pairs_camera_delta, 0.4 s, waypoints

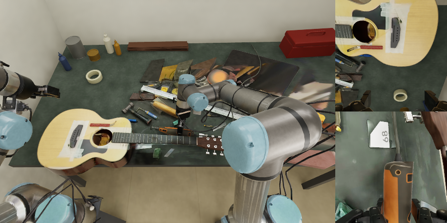R 70 111 1022, -6 83 56, -21 53 -82, 49. L -458 -60 719, 2 12 99, -100 1 2, 88. Camera 954, -2 -56 -83

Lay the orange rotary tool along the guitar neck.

R: position x=+0 y=-3 z=-1 rotation rx=+0.2 ry=-0.1 rz=+0.0 grip=-40
